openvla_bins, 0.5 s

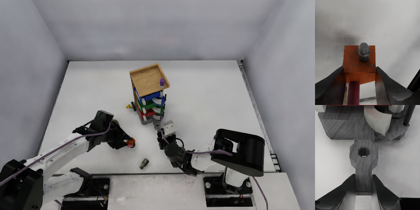R 14 128 856, -39 -65 65, 92 -33 22, 16. L -138 167 836, 39 17 91, 62 -78 -12, 31. Camera 852, 1 -53 -85

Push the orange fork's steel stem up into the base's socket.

127 118 117 115 132 124 0 138 119 127 184 149 159 0
